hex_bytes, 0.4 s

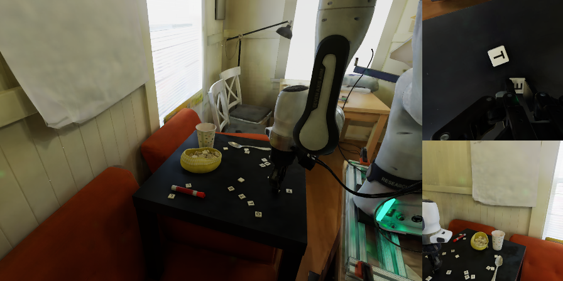R 226 506 611, 0 100 0, -56 0 -83, 17. Camera 520, 0 47 88, 100 -1 0

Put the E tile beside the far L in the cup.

8058057DC7EA80A7F6FF8
